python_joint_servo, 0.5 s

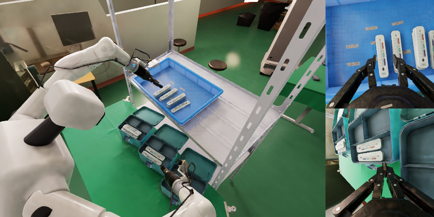R joints 106 -33 -82 49 -44 -79 68, 425 -209 142, 18 68 -71, 11 -73 -68, 0. L joints -147 79 90 -35 92 73 -106, 718 174 369, 64 -9 -76, -14 -99 0, 44. Camera 178 -517 1047, 44 54 -72, 77 -64 0
right.servo_j([1.844, -0.568, -1.435, 0.848, -0.770, -1.376, 1.181])
right.gripper.move(0.000)
left.servo_j([-2.563, 1.377, 1.579, -0.613, 1.598, 1.275, -1.856])
left.gripper.move(0.044)

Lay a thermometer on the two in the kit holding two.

left.servo_j([-2.526, 1.371, 1.593, -0.638, 1.621, 1.240, -1.897])
